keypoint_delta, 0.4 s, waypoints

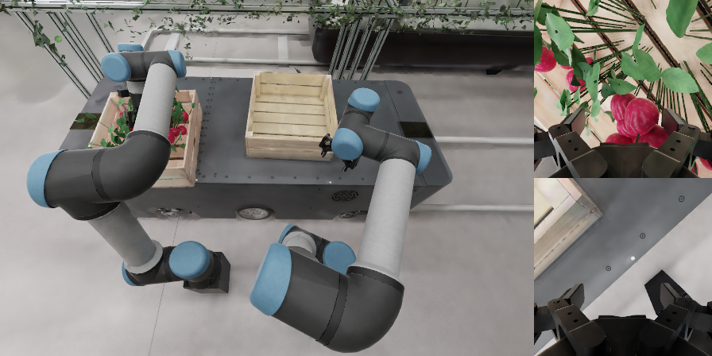R 264 690 481, -1 100 0, 72 0 -69, 85. L -449 686 611, -4 89 -45, 59 39 71, 85. Camera 832, 2 86 51, 100 -2 0

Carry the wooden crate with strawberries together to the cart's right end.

R500500500 L505440531497497496502501503
